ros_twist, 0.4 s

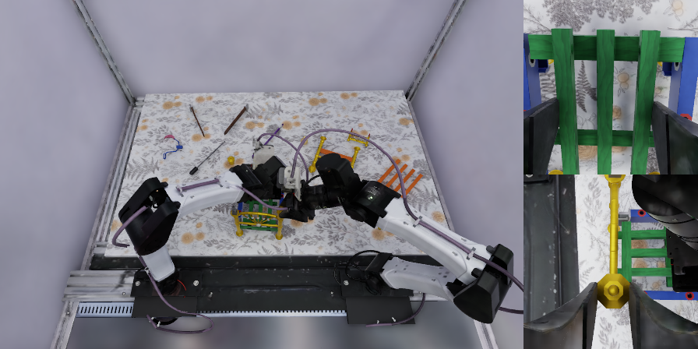R 147 -31 213, 8 86 -50, 100 -9 0, 25. L 278 25 81, 62 -6 -78, -9 -100 1, 72. Camera -180 10 949, 51 2 -86, 0 -100 -2

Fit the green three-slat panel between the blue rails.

right_twist: {linear: {x: 0.000, y: 0.000, z: 0.000}, angular: {x: 0.00, y: 0.00, z: 0.00}}
right_gripper: {position: 0.000}
left_twist: {linear: {x: -0.017, y: 0.001, z: -0.002}, angular: {x: 0.00, y: 0.00, z: 0.00}}
left_gripper: {position: 0.031}
